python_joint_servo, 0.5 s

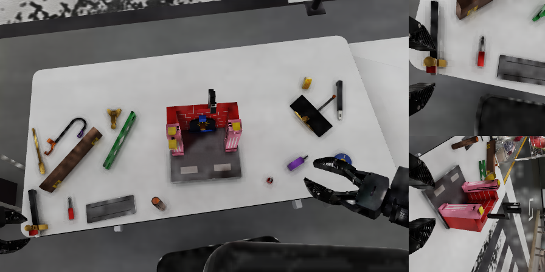R joints 58 -25 -26 -137 -17 9 43, 254 -234 237, 62 63 -47, 72 -70 0, 43. L joints -22 87 -64 -76 18 -15 -45, 275 541 91, 5 -27 -96, -99 -17 -1, 48. Camera 141 58 925, 35 -7 -93, -19 -98 0
right.servo_j([1.012, -0.442, -0.456, -2.392, -0.288, 0.161, 0.755])
right.gripper.move(0.043)
left.servo_j([-0.393, 1.518, -1.116, -1.323, 0.310, -0.267, -0.790])
left.gripper.move(0.048)

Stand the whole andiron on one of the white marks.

left.servo_j([-0.399, 1.501, -1.113, -1.289, 0.293, -0.280, -0.810])
